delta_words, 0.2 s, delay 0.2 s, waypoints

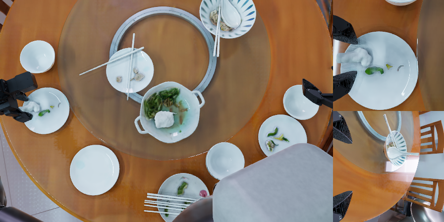R 431 787 272, -32 58 75, 92 0 39, 92. L -482 975 205, 8 100 2, 36 -1 -93, 54. Camera 1002, 0 98 20, 100 0 0

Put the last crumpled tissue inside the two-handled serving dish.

L right 1 away 1 tipaway 0 close 46
